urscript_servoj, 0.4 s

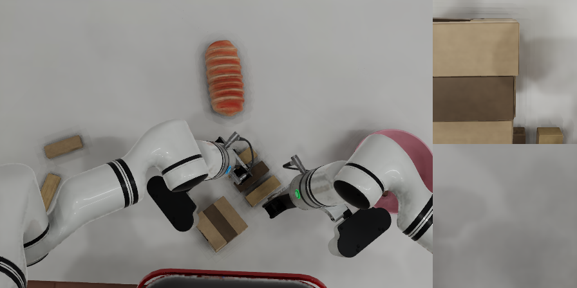R joints 31 106 -130 -86 45 72 194, 270 -81 41, 5 26 -96, -63 75 17, 0. L joints -52 -119 138 60 -41 -52 -195, 342 -16 19, 22 -27 -94, 77 64 -1, 28. Camera 104 15 1061, 25 1 -97, 4 -100 0
servoj([0.5429, 1.8553, -2.2637, -1.5028, 0.7832, 1.2502, 3.3895]) # right
rq_move(255) # right
servoj([-0.8994, -2.0774, 2.4119, 1.0388, -0.7111, -0.9139, -3.3989]) # left
rq_move(140) # left

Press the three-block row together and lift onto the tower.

servoj([-0.9400, -1.9874, 2.4614, 1.1467, -0.7834, -0.9322, -3.2741]) # left
rq_move(146) # left
